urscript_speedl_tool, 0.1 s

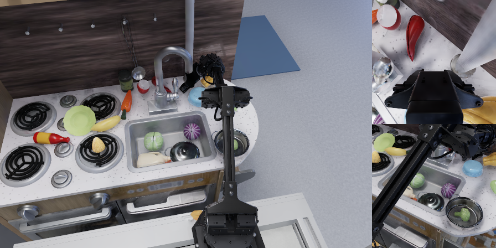R 3 692 710, -50 85 20, 55 13 83, 34. Camera 711, 0 79 62, 100 0 0

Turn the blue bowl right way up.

speedl(in_tool([-0.071, -0.018, 0.009, -0.22, -0.10, 0.24]), a=5)
rq_move(84)
